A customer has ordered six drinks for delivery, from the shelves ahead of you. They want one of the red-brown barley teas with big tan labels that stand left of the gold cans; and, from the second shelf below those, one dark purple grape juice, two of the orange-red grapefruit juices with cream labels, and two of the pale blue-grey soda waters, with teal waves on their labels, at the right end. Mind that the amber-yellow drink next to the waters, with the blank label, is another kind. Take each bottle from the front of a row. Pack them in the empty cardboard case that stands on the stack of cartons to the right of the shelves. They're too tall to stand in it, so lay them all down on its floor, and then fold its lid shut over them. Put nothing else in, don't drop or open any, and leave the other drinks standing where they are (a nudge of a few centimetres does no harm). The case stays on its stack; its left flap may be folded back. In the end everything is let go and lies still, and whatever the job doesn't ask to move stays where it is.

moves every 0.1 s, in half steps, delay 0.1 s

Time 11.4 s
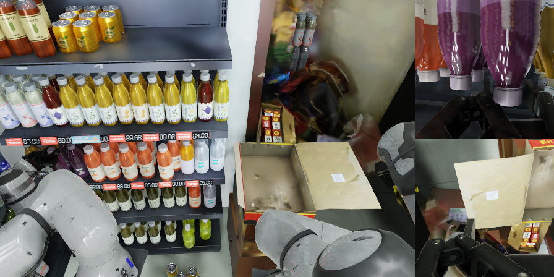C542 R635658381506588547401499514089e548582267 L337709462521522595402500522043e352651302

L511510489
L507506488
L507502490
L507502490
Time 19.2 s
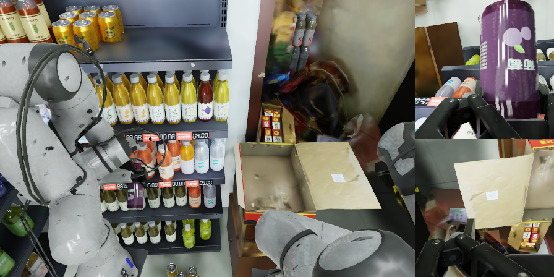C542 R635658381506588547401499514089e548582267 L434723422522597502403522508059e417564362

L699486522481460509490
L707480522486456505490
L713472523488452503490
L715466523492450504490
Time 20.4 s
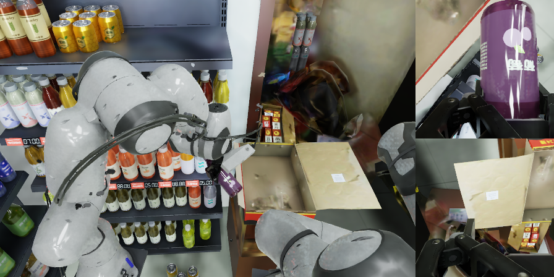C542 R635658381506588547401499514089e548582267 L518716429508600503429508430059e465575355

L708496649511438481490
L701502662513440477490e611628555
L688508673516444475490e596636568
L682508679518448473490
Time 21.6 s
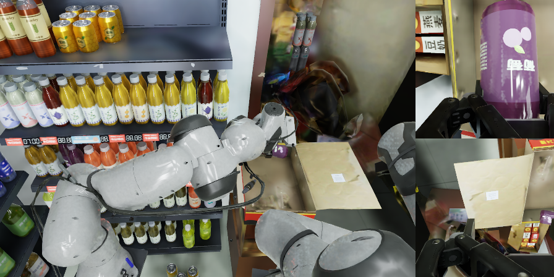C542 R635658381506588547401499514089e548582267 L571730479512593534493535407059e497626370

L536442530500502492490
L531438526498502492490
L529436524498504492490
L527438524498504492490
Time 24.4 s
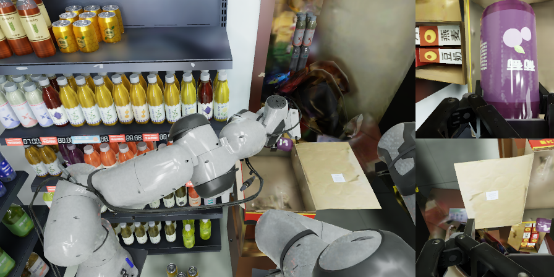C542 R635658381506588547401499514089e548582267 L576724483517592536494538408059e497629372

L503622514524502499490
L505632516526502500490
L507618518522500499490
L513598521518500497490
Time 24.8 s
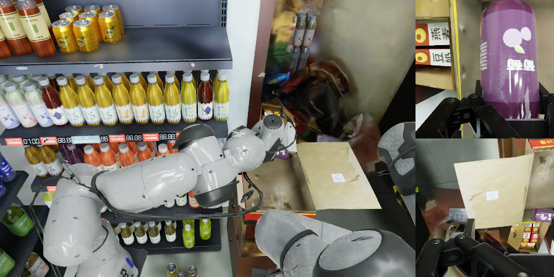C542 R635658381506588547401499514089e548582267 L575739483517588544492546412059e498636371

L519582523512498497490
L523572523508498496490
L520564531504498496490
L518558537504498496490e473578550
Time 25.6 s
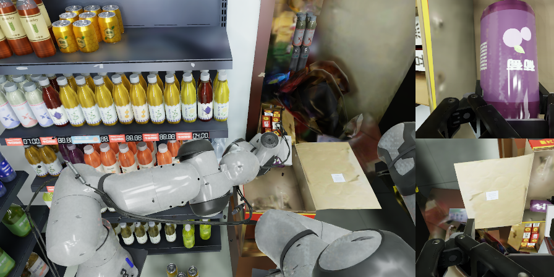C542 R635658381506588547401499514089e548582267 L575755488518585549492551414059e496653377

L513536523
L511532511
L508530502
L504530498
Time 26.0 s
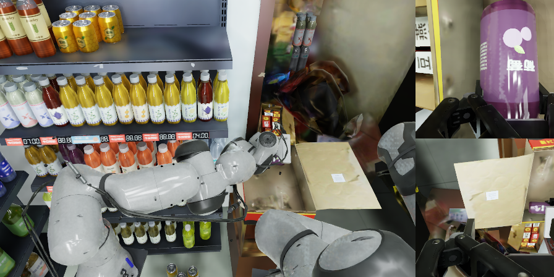C542 R635658381506588547401499514089e548582267 L576757491520584550493552415059e493657380

L502528498
L500528500
L502526498498500504514
L504520496500502502512
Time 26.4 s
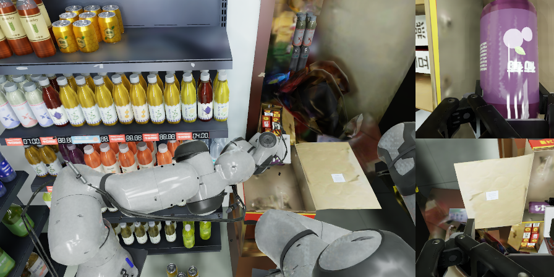C542 R635658381506588547401499514089e548582267 L575758492519585550494552415060e493659381

L510512493500502502512
L516500493500502500507
L512494495
L506494496
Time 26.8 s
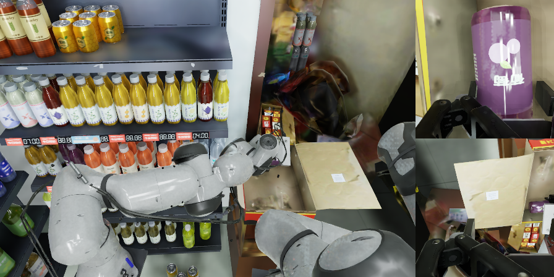C542 R635658381506588547401499514089e548582267 L576761491518585550492552415072e491662382

hold
L496498502
L494498502
L496498502
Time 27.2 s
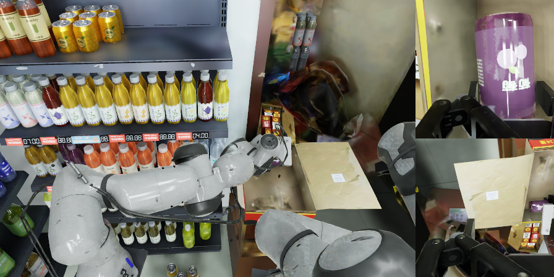C542 R635658381506588547401499514089e548582267 L577760491518585550492552415072e491662382

L496500502
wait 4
L497486490
L493472484
L486444463
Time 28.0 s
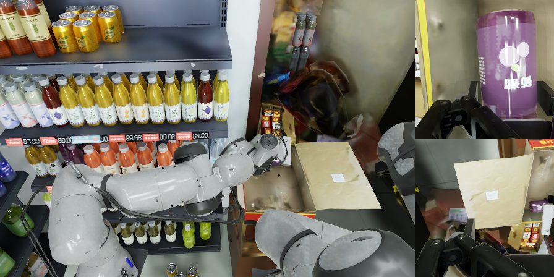C542 R635658381506588547401499514089e548582267 L576760491518585550492551415072e492660382

L481416445498502500500
L467400420490506501507
L452394399482510503507
L430386372470514506505
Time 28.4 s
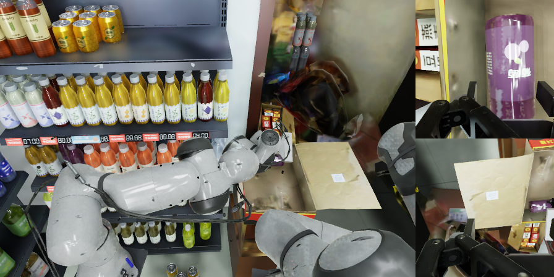C542 R635658381506588547401499514089e548582267 L575750488518585550493552415076e496648376

L413378351461518510500
L402370332457522511500
L395366317451524513500e423246449
L393364313451526513500e401262452
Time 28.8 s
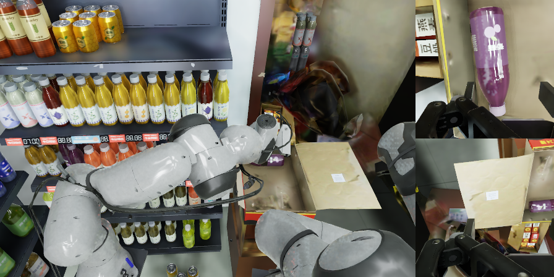C542 R635658381506588547401499514089e548582267 L567734475516592537486539409079e495621370

L389362315451528515500
L384358327455530515500
L381358339461532516500
L372356358467532516500
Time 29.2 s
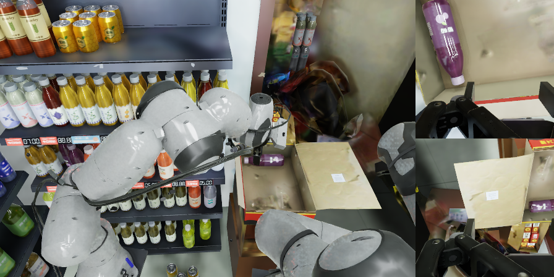C542 R635658381506588547401499514089e548582267 L553715454510598514474517405079e483594364

L365358372471534516500
L358358391477536517500
L355360405483536515500
L352362425489538513500
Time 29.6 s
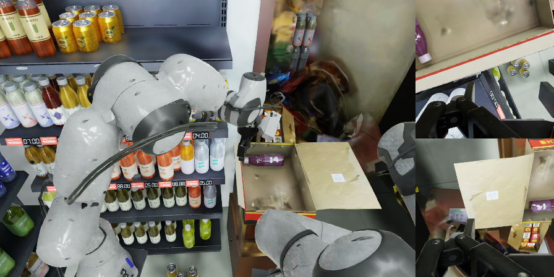C542 R635658381506588547401499514089e548582267 L534695440499600501459501409079e464576359

L349366439493538510500
L348370457500536506500
L348374469506536504500
L347378479510536503500
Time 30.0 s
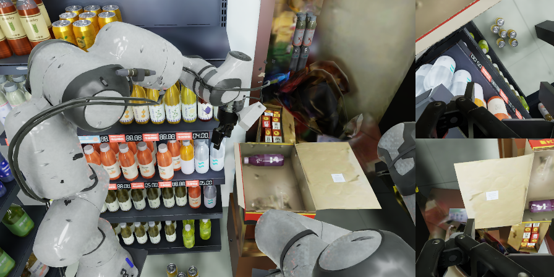C542 R635658381506588547401499514089e548582267 L511675436487599502444495417079e438565358

L349380485512534501500e265504480
L350380489516532501500e280520461
L352378493520532503500
L352378493524534507500
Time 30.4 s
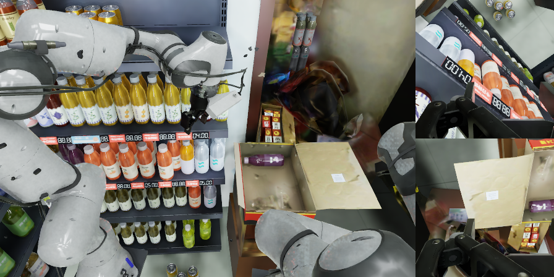C542 R635658381506588547401499514089e548582267 L486658438482598511433496426079e408564356

L352378493525532510500
L352378493529530512500
L352380491531528514500e368568398
L352380489533526518500e384572389
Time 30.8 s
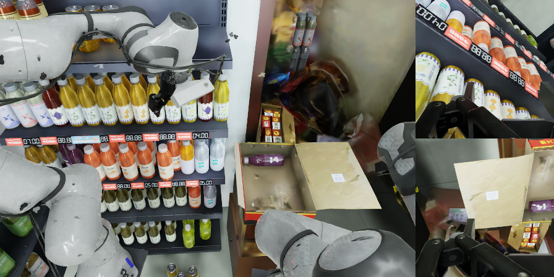C542 R635658381506588547401499514089e548582267 L463640440476593526425499434079e386570347

L352380489535522520500
L352380489539520524500
L354380491539518526500
L354384497538516528500e436588390
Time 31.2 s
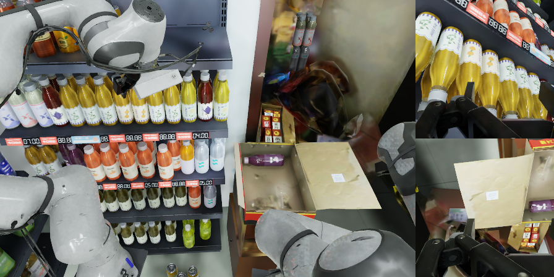C542 R635658381506588547401499514089e548582267 L439621440467583544421501439079e372579331

L354386503538514528500e448588393
L351390511538512528500
L353392519538512528500
L358396532536512528500
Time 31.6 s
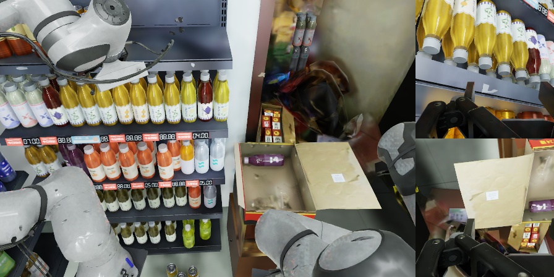C542 R635658381506588547401499514089e548582267 L414603442457567560420502441079e365590317

L363398544537514526500e482568437
L375410555533512524500e489552451
L382420559529512524500
L405434554523510521500
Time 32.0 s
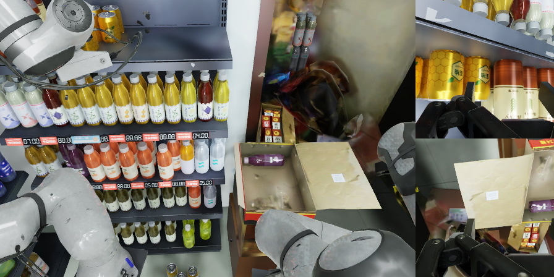C542 R635658381506588547401499514089e548582267 L390587448449548571419502441079e362599308

L425442552517510517500
L453454543511510513500
L472462536507510510500
L492474528504510508500
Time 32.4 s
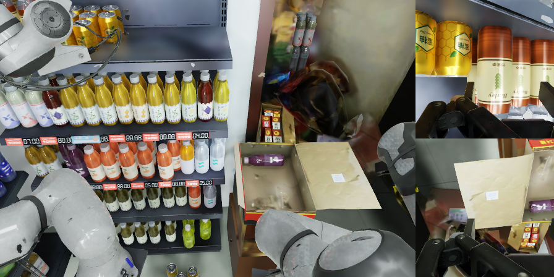C542 R635658381506588547401499514089e548582267 L377580454445537575420501441079e361603306

L505480520502510506500
L511486519500510504500
L511486517500510504500
L511488517500510504500
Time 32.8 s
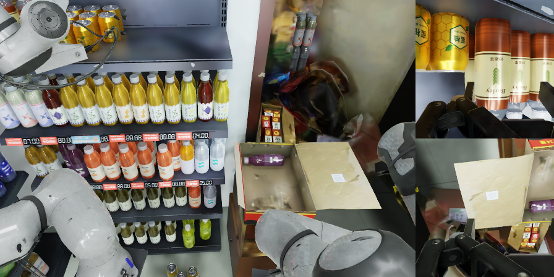C542 R635658381506588547401499514089e548582267 L375579454445535576420501441079e361603306

L511488517500510504500
L509490515500508502500
L505494510
L506496508
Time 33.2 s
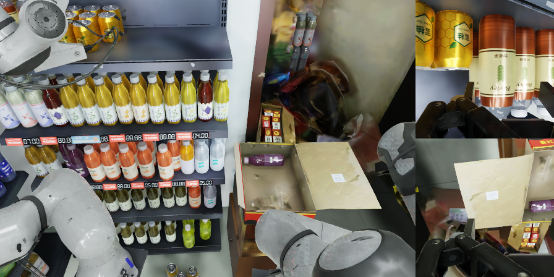C542 R635658381506588547401499514089e548582267 L376578456447534578417500444079e361603306

L504498506
L504500504
L504500502
hold
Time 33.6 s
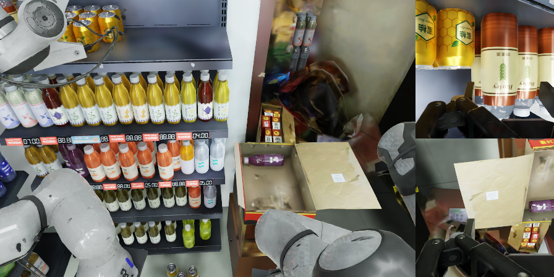C542 R635658381506588547401499514089e548582267 L376577456448534578417500444079e361603307

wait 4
L492504508
L483506519
L466510540
L457512558
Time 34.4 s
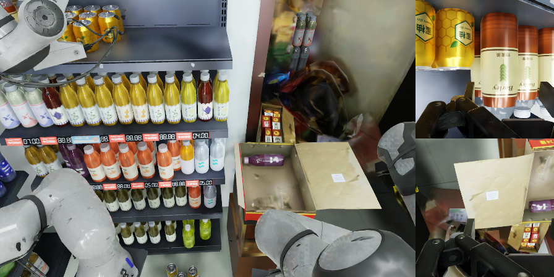C542 R635658381506588547401499514089e548582267 L375578458447534578417500444079e361603308

L454510569
L456504573
L460498572
L460494570
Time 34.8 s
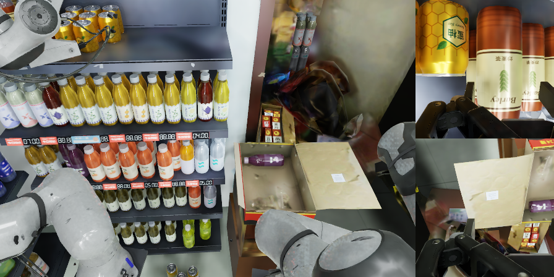C542 R635658381506588547401499514089e548582267 L368580467448535578417500444079e359601313

L469492556
L475492545e506474526
L486490527e509480515
L493490514
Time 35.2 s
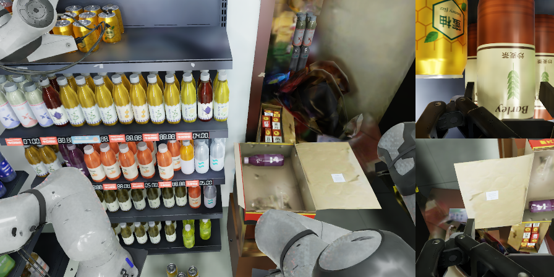C542 R635658381506588547401499514089e548582267 L363581475448535578417500444079e358599318

L498492506
L500494504
L500496502502500500460
L498498502502500500460
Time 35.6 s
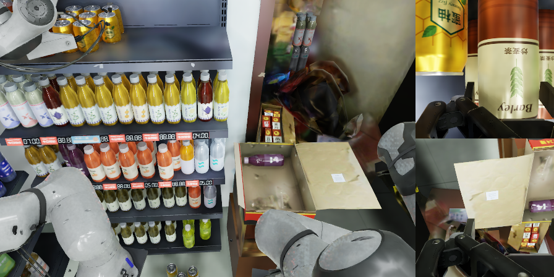C542 R635658381506588547401499514089e548582267 L362580476447535578417500444077e359597319

L498498500502500500460
L498500500500500500460
L496500500500500500460
L496500500500500500460
